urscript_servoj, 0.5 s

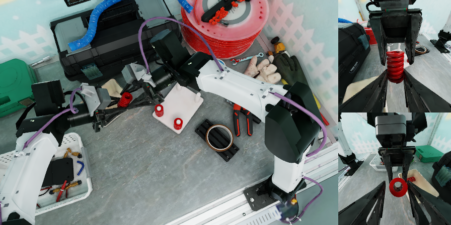R joints 23 118 92 -19 -64 -39, 400 26 185, -6 95 -31, 100 4 -6, 45. L joints -14 115 86 -29 65 52, 401 50 162, 1 -94 -35, -100 -2 4, 30. Camera 142 11 753, 29 -13 -95, -39 -92 0
servoj([0.3970, 2.0585, 1.6109, -0.3348, -1.1195, -0.6735]) # right
rq_move(131) # right
servoj([-0.2428, 1.9993, 1.4954, -0.5052, 1.1287, 0.9128]) # left
rq_move(173) # left

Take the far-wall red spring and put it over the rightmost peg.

servoj([0.3961, 2.0576, 1.6232, -0.3310, -1.1124, -0.6777]) # right
rq_move(141) # right
rq_move(255) # left
